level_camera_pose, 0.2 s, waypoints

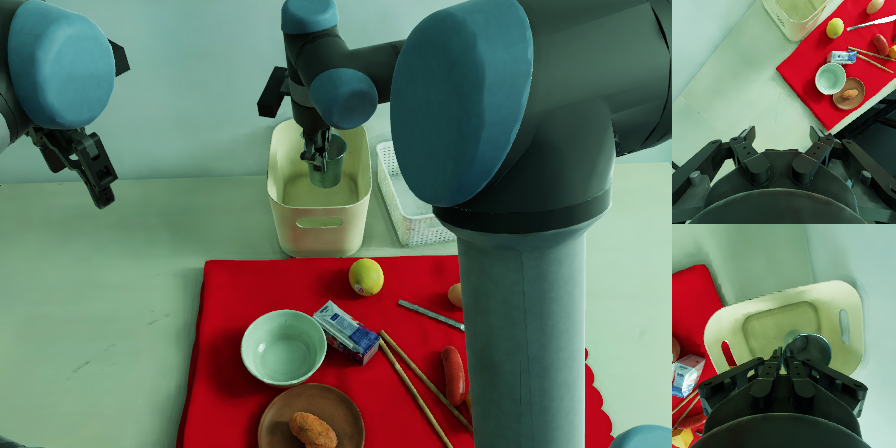R -28 634 749, 3 99 12, 24 -12 96, 5. L -296 440 483, -1 100 3, 77 3 -64, 85. Camera 788, 0 73 69, 100 0 0
R493658437503599512524488596005 L426610371499600503577503436085

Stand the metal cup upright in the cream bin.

R493663437503599512524488596000
